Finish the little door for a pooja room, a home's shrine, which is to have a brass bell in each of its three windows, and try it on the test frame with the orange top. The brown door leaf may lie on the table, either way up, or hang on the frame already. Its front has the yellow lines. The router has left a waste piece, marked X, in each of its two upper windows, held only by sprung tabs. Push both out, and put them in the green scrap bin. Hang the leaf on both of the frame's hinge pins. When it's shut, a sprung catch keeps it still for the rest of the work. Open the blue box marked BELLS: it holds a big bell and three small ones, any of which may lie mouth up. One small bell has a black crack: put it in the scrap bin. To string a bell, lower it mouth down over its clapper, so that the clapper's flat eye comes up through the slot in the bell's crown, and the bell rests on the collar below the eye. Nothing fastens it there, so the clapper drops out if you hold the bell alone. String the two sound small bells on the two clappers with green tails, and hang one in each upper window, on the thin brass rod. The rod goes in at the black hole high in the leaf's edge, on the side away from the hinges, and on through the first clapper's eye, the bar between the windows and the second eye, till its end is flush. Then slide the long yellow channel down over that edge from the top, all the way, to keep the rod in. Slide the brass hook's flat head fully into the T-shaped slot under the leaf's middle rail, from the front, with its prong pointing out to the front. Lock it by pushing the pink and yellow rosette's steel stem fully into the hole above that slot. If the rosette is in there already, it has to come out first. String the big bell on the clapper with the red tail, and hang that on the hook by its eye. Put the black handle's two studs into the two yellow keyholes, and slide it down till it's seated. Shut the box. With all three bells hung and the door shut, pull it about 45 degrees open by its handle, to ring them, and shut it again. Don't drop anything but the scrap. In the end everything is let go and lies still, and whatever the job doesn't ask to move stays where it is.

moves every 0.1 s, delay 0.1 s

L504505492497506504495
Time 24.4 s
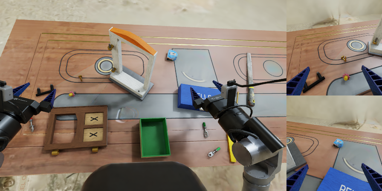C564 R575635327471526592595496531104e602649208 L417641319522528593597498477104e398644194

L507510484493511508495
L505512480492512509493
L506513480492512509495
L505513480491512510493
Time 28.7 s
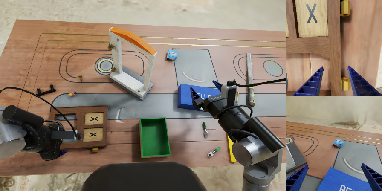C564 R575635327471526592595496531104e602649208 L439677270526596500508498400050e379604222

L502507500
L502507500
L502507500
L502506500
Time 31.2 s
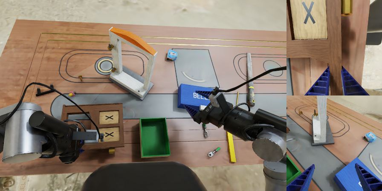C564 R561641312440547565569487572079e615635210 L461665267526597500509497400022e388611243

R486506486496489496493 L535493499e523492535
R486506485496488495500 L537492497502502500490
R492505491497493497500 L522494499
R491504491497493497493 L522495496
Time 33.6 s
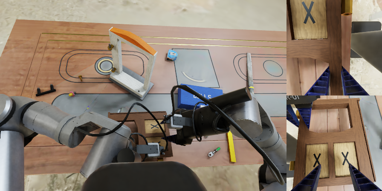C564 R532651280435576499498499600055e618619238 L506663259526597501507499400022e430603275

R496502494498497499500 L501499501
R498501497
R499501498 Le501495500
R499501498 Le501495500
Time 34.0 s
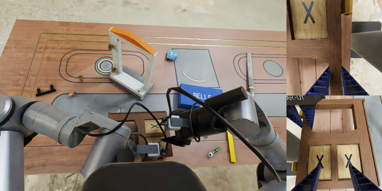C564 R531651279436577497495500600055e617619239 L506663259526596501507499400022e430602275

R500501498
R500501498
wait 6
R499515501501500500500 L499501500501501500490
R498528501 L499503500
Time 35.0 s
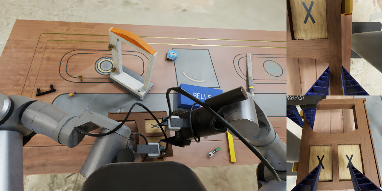C564 R531653279436577497495500600055e617619239 L506663259526596501507499400022e430602275

R499526500500500500511 L499503501
R499517500500500500511
R500514501500500500518
R500514501500500500513
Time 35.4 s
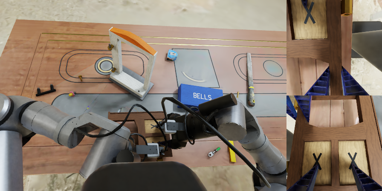C564 R530662278436577497494499600070e616624236 L506664259526596502506500400022e429602275

R501510501500501500507
R500502501
R501488502
R501477503
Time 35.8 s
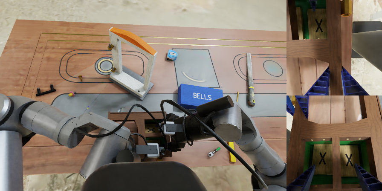C564 R531663277436577496494501600077e616625235 L506664259526596502506500400022e429602275

R501482505
R504485504
R506483503
R507483505
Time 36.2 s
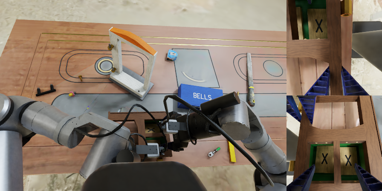C564 R531657278436577496494500600077e617622237 L506664259526596502506500400022e429602275

R506486505
R505488504
R504490504
R503491504
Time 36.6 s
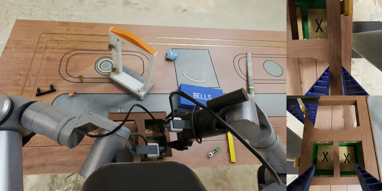C564 R533652278436577496494500600077e618619237 L506664259526596502506500400022e429602275

R503491504
R504491504
R504492504
R502494504
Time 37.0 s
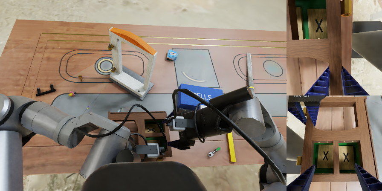C564 R534650278436577496494500600077e618618238 L506664259526596502506500400022e429602275

R501496503
R501497503
R501498503
R501498503
R501498503
R501498503
R501498503
R500498502
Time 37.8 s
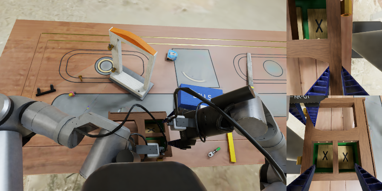C564 R535649278436577497494500600077e618618238 L506664259526596502506500400022e429602275

hold
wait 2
R510488502 L500497500
R519476503499502500500 L500494500501500500490
R523471505498503501500 L500493500
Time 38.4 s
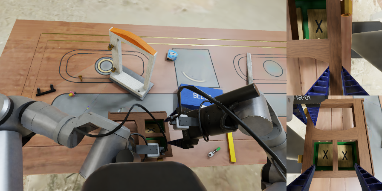C564 R537646279436577497494500600077e619616237 L506663259527596502506500400022e429602275

R513483503 L500496499
R511482505496505502500e507480493 L499495504502501498490
R514474504493509503500e508474492 L499493508503502496490
R514479507494509503500 L500494507502501496490
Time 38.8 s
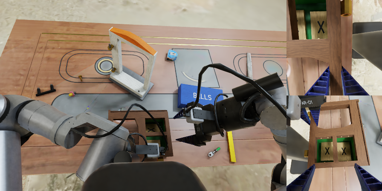C564 R544635280433575497503506600077e621609236 L506661261529595504505503400022e426601274

R509481506493510504493 L500494512504502492490
R508477507490513505493 L500492521508504487490
R507476508489514505492e503479495 L499488525509504485490
R504479509489514505495e503479495 L500486524509505485490
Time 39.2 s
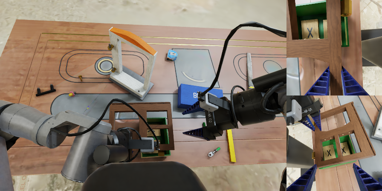C564 R547626283428570499518520596069e623603234 L506657269545589511501512401022e415602269

R502484509489514505494 L500482526509505485490
R500486507488514505500 L500479526508504485490
R499487507488514505494 L499474525508504484490
R498488507488513505500 L498472522508504484490
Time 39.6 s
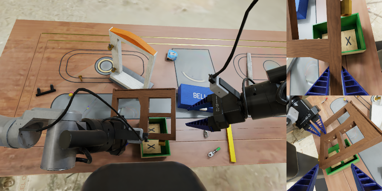C564 R548618286424564504535537586062e623597232 L507648279565574518496526403022e401604259

R498494504493508503500 L498483513505501491490
R498496504494507503500 L499483513504501492490e490506488
R497493504492510504500 L501476516506504489490e489507486
R497492505493509503500 L500477518506502490490
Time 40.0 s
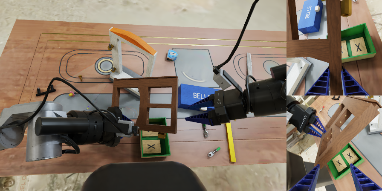C564 R547615288421561507544549575060e624595231 L506639286576562520497535406022e394605252

R496491505492509504492 L500490509502500495490
R495490507490512505492 L501497501
R495491508488514505494
R495490507489514505500
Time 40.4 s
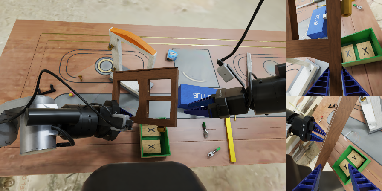C564 R545612290419558511551560562052e624593230 L506637288578559522498537407022e392606250

R497494503494508503500
R496495502495506503500
R495494504493508503500
R496494504494508503500
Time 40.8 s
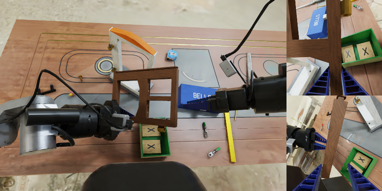C564 R543608293418555517556570545051e624592229 L506637288578558521498537407022e392606250

R498496502497505502500
R498497502496504502500
R497496503495506502500
R497496504494507503500
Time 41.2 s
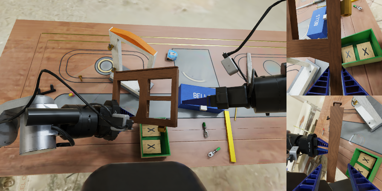C564 R542606294418553520557574535051e624591228 L506636288579558521498537407022e392606250

R497495503495507503500
R498497502497504501500
hold
hold
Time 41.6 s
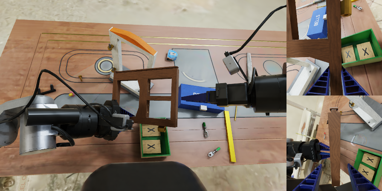C564 R542605295418553523557577529051e624590227 L506636288579558521498537407022e392606250

hold
hold
hold
hold
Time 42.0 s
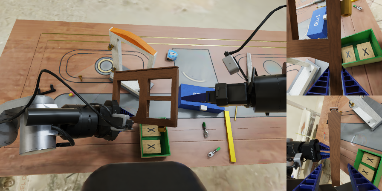C564 R542605295418553523557577528051e624589227 L506636288579558521498537407022e392606250

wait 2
R491506502500499501500
R484511504
R487510501
R489508501
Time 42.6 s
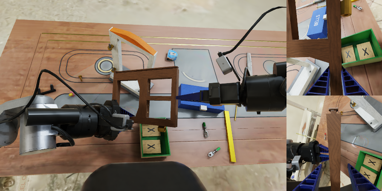C564 R538608296417552523556577529051e624588229 L506636288579558521498537407022e392606250

R489507502
R490507501
R494504499
R495504499
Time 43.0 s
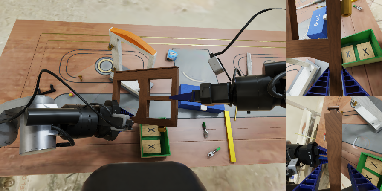C564 R534610297417552523556577529051e623587230 L506636288579558521498537407022e392606250

R494504500
R494505501
R494505501
R494505501
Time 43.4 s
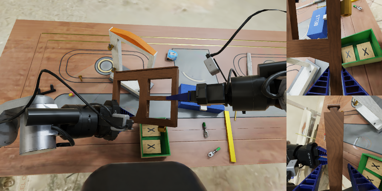C564 R532611298417552522556577529051e623587231 L506636288579558521498537407022e392606250

R495504500
R497502499500499500460
R499501499500499500460
R500501499500500500463
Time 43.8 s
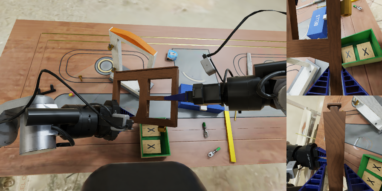C564 R531612298417552522556577529030e623587232 L506636288579558521498537407022e392606250

R500500499500500500479
R499500499500500500479
R499499499500500499479
hold
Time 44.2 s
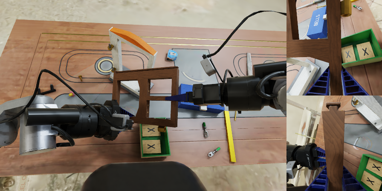C564 R531612298417552522556577529022e623587232 L506636288579558521498537407022e392606250

hold
hold
hold
L499501500500500501520
L499501500500500501520
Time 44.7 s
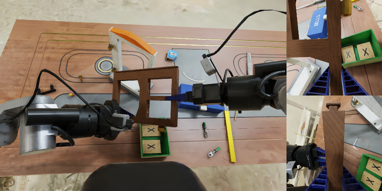C564 R531612298418552522557577529022e623587232 L506636288579558521498537407024e392606250

L499501500500500500516
R500499502 L499503499
R500499502 L499504499
R500499501 L499503499
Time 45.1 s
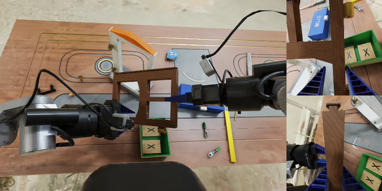C564 R530613298418553522557577529022e623587232 L507635288579557522498538407041e392606250

R501498501 L499503499
R500498501 L489496496
R500496501 L479489493
R500496501 L473484494
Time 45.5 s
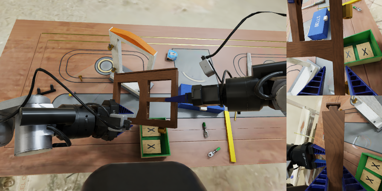C564 R531614298418553521557577528022e623587232 L503633287579557522498538407041e389602246

R499496501 L472482492
R499496501 L471481492
R499496501 L471482493
R499496501 L470483493
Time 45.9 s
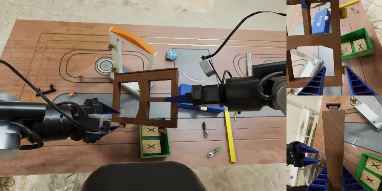C564 R531613298418553522557577528022e623587232 L491624283579557521497538407041e383594234

R499496501 L470482494
R500497501 L483487503499498502500e498495492
R500498501 L495494512499498504500e504506517
R500497501492505503490 L503493513499499504500
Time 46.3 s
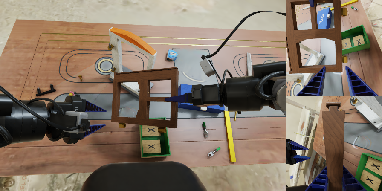C564 R531613298418553522557577528022e623586232 L484617284577559523498538407041e381588228

R500497501484510505490 L503494514499499504500
R500499502475516507490 L503494514499499503500
R500500502468521509490 L502494514499499503500
R501500502463524510490 L502494514499499504500
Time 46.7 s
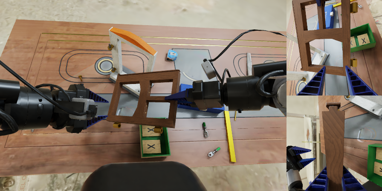C564 R530612298417552522550586487022e622583230 L486614290574563524498538407041e385589237

R502502501459526510490 L502494514499498504500
R501503500458526510490 L502494514499498504500
R501503500458526511490 L502495514499499504500
R501502500458526511490 L502495514499499504505
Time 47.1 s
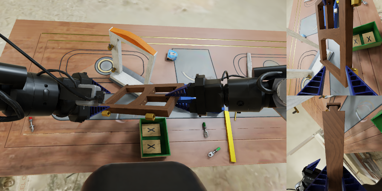C564 R530612298417552522524568430022e621575227 L487611296571566526498538407041e389589245

R501503500458526510490 L502495514499499504505
R501503499458526510490 L502494514499498504500
R501503499457526510490 L502495514498498504500
R500501499458526511490 L502495514499499504500
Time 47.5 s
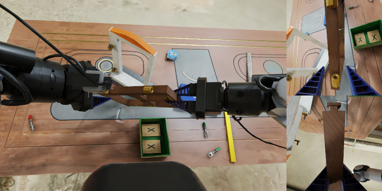C564 R531613298417552522481512402022e618565224 L488607302567569527498538407045e394587252

R499500499459526511490 L501495515499499504500
R500500499460525510490 L501495514499498504500
R500500499462523510490 L501495514499498504500
R500500500468520509490 L502495514499499504500
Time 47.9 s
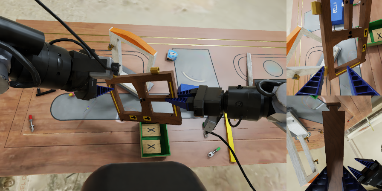C564 R531613298417552522448445435022e617563221 L490603308562573528498538407045e401584258

R500500500473517507490 L502495515499499504500
R500499499479513505490 L501495514499498504500
R499499499484510504490 L501495514499498504500
R498498500492505502490 L508510512499499503500
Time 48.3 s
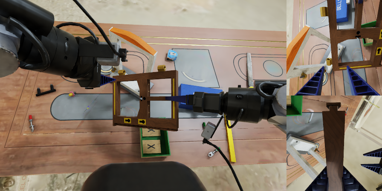C564 R531614297418552522443423470022e617562220 L491600315558576530498538407045e407582262

R499498500 L513522510
R499498500e505510499 L513526506
Re506512499 L507516503e506510507
L505514502e505510506
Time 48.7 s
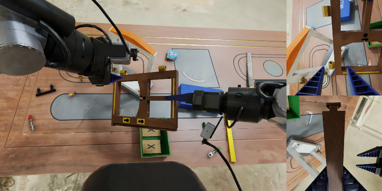C564 R531613298418552522443423471022e617564220 L496606318558576530498538407045e410583265

L506513503
L506514502
L504513502
Re504507499 L503512501
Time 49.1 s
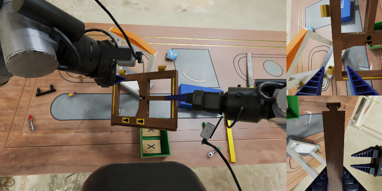C564 R531613297418552522443423471022e618565220 L498609319558576530498538407045e412586267

Re504508499 L503511501
L503510501
L503510501
L502510501
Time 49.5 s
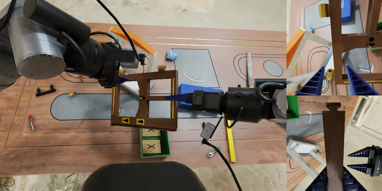C564 R531613297417552522444423471022e619567220 L500611320558576530498538407045e413587268

L500509501
L499506500
L499505500
L499505499
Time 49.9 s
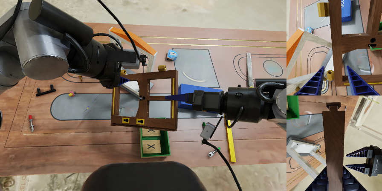C564 R531613297418552522443423471022e619567220 L501613320558576530498538407045e413588268

L499505499
L499504499
L498504500
L498505499
L499505499
L499504499
L498504500
L498504499
L499505499
L499505499
L503512501498499500500
L506519503497499500500
L506521502497499501500
L503514501
L503512501
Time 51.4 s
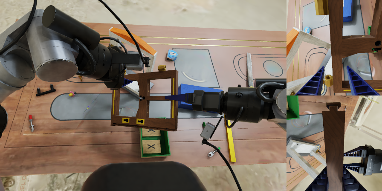C564 R531613297418552522443423471022e619567220 L503618322558576529500536407045e415590269

L503512501
L503512501
L501508501
L501508501
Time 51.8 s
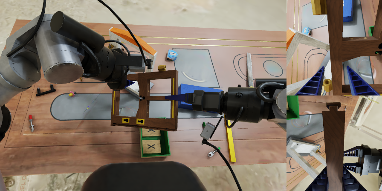C564 R531613297418552522443423471022e619567220 L505620322558576529500536407045e416591270

L502510501
L503511501
L502510501
L500508500498500501460
